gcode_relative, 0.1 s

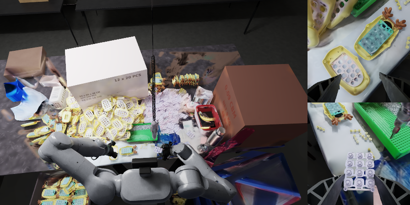R 285 -95 64, 29 58 -76, 89 -45 0, 43. L 279 249 84, 17 -19 -97, -65 -76 3, 56. Camera -126 -27 1407, 53 -3 -85, -5 -100 0

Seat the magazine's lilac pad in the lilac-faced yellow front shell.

T1 G91 G1 X-1.3 Y5.6 Z1.1 A0.5 B0.0 C0.3 S36.4
T2 G91 G1 X0.2 Y0.4 Z0.2 A0.0 B0.0 C-0.4 S55.8
